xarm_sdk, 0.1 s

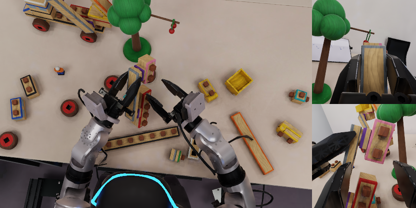R 316 -14 182, 63 77 6, 76 -60 -23, 52. L 330 51 213, 84 -47 27, -54 -79 29, 31. Camera 75 -31 917, 27 2 -96, 9 -100 0
right.set_servo_cartesian([316.4, -14.2, 181.7, -74.3, -76.3, -54.6])
right.set_gripper_position(511)
left.set_servo_cartesian([330.0, 50.6, 213.4, 47.2, -67.0, 101.0])
left.set_gripper_position(306)

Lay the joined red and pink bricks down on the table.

right.set_servo_cartesian([319.0, -21.9, 182.4, -9.9, -83.5, -120.2])
right.set_gripper_position(523)
left.set_servo_cartesian([330.0, 50.6, 213.2, 47.3, -67.0, 100.9])
left.set_gripper_position(0)
